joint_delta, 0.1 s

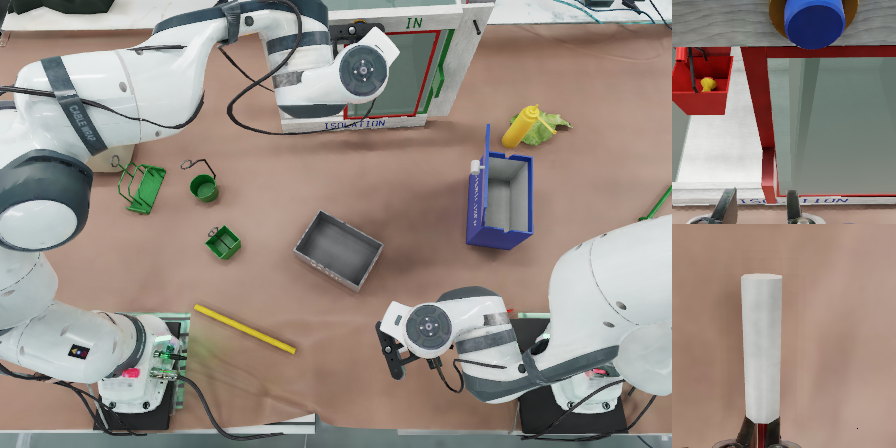R joints 33 7 53 -154 -15 148 -8, 4 -164 47, 0 -18 -98, 95 31 -6, 6. L joints -16 26 -40 -95 58 124 -85, 548 13 295, 60 4 -80, 6 -100 -1, 29. Camera -50 34 1037, 33 1 -94, -1 -100 -1

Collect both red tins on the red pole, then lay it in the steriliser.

R492387535479620465402494 L500500500500500500500501
